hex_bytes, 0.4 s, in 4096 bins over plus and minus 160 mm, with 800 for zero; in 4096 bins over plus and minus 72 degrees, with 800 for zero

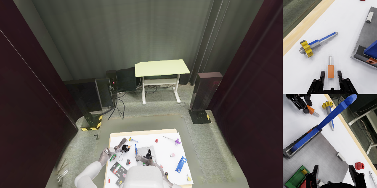R 6 1301 463, -20 65 74, 54 -56 63, 70. L -188 1367 551, 56 70 44, 62 0 -79, 30. Camera 1386, -2 71 71, 100 3 0

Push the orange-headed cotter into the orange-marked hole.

8008008008008008000007FB80681D7F97FF7F6FFF
